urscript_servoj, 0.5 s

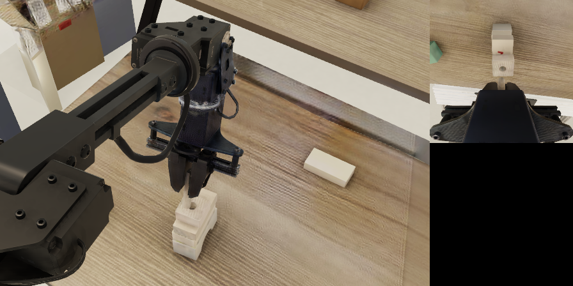R joints 9 4 14 1 90 -1, 253 43 124, -33 -7 -94, 18 -98 1, 8. Camera -4 -161 591, 52 35 -78, 55 -83 0
servoj([0.1581, 0.0733, 0.2466, 0.0121, 1.5727, -0.0238])
rq_move(214)

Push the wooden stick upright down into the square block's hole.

servoj([0.1607, 0.0965, 0.2323, -0.0083, 1.5718, -0.0099])
rq_move(255)
